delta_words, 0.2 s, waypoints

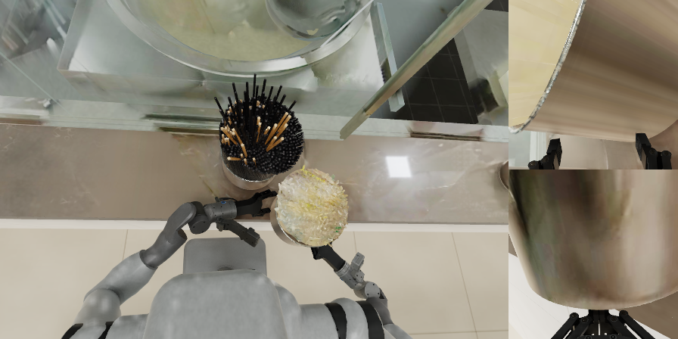R 302 884 41, -72 0 70, 69 11 71, 0. L 146 811 151, 91 33 24, -14 81 -57, 72. Camera 875, 11 94 31, 99 -11 0

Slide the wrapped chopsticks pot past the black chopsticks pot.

R right 34 up 4 away 22 cw 4 L right 33 up 2 away 13 ccw 1
